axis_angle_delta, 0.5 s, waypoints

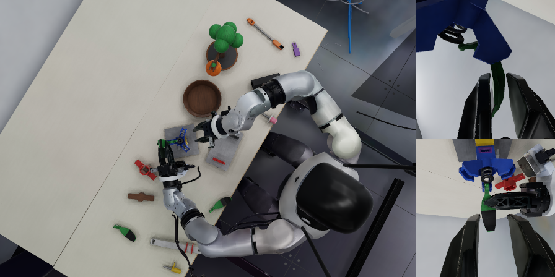R 342 46 172, 46 51 -73, -68 73 9, 25. L 413 129 112, 71 -71 -2, 62 64 -45, 11. Camera 293 65 1083, 2 -3 -100, -83 -56 0

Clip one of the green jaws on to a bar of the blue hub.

right position: 0.0 0.0 0.0; gripper: 2.5
left position: -0.2 -0.1 0.0; rotation: 0.58 -0.82 0.03 0.5; gripper: 1.8
